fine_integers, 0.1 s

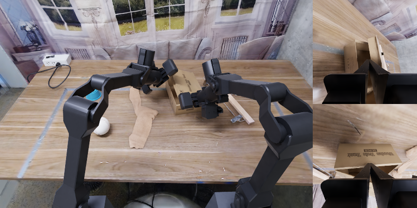R 407 -156 78, 48 24 -84, -28 95 12, 0. L 529 -46 113, 61 -58 -54, -3 -70 72, 0. Camera -139 7 658, 68 0 -73, -2 -100 -2
40665,-15616,7808,-3198,25710,2566,0,52906,-4598,11297,22320,2829,7704,0

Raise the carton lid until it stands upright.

40176,-15697,6850,-3211,26054,2532,0,50521,-5459,9794,21478,2657,7857,0
